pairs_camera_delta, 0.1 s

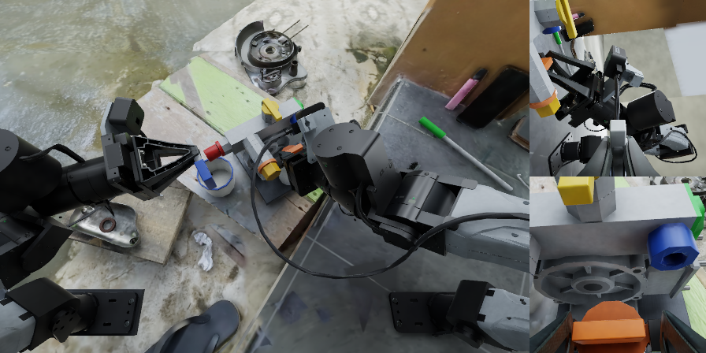R 59 -50 472, -40 -42 81, 87 -44 20, 56. L -106 -32 349, 95 -29 14, 5 -30 -95, 10. Camera 692, 0 -39 -92

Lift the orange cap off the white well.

R: position x=-3 y=+3 z=+3 rotation rx=+0.0 ry=-0.3 rz=-1.5 grip=+1 | L: position x=+0 y=+0 z=+0 grip=-10
